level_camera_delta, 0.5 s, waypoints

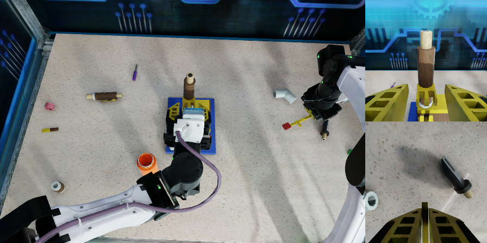R 404 769 387, 13 99 1, 46 -6 -89, 7. L 17 574 303, 4 0 100, 100 0 -4, 42. Camera 826, 1 90 43, 100 -1 0

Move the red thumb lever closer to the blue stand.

R477490460511556483493 L500500500500500500501
